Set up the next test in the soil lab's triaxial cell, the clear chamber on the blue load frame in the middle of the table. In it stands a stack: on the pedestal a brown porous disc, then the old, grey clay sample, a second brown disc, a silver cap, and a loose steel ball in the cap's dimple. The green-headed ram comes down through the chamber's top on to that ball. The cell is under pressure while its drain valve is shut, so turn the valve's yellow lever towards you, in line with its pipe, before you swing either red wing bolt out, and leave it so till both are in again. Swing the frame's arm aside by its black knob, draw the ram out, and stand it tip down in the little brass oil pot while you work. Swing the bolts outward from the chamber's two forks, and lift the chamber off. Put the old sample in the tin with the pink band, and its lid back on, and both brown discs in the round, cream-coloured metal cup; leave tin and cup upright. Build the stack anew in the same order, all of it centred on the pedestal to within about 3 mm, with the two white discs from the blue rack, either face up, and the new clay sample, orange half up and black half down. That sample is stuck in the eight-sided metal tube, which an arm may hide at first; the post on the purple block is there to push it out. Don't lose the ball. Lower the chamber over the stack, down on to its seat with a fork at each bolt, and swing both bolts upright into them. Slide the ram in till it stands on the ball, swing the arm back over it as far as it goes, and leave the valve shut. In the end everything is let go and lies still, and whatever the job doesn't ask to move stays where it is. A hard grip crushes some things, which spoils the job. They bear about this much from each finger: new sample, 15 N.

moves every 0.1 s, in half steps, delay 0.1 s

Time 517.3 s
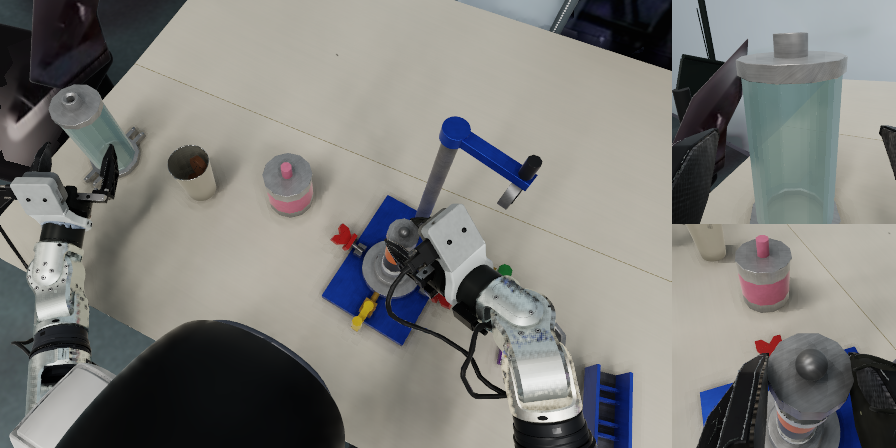C566 R518638311443544569577500564038e549626234 L412644347503486599600501497083e423646260

R499514498 L496506528
R498514497 L497508523497500499495
R499512498496500500500 L500504523497500499495
R499512498 L500500523
R499512498 L501502521
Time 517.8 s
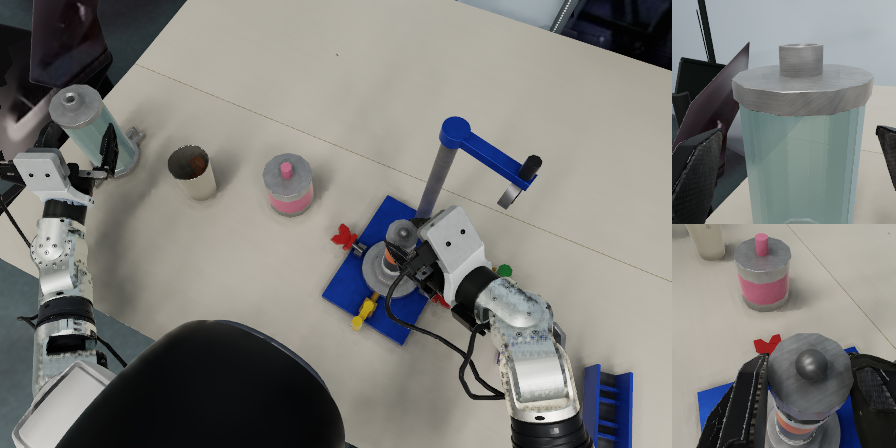C566 R518639311443544569577500564038e549626234 L411643354502486599600501498079e424645267

R498510497 L502504518
R501510497 L502502518
R498510497 L502500518
R498512497 L502500518
R498510497 L502502511
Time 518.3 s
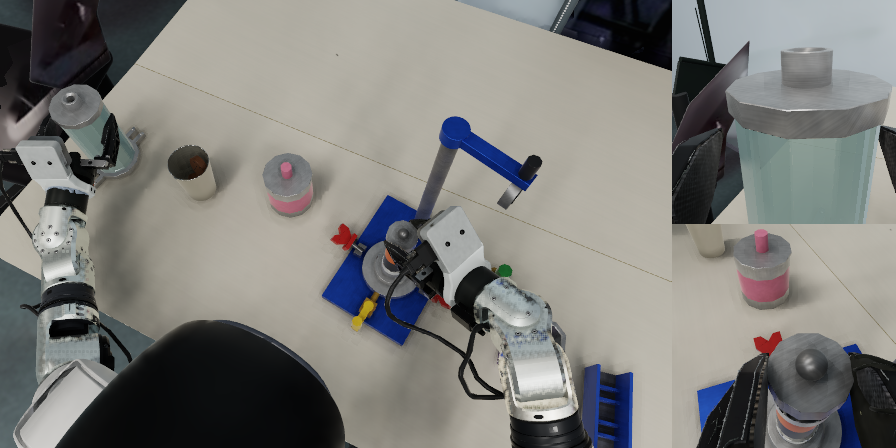C566 R518640311443544569577501564038e549626234 L411643358502487599600501498079e424644271

R499508498 L503502505
R499508498 L504500502
R501508497 L504500502
R499506498 L504500502
R499506498 L504500502
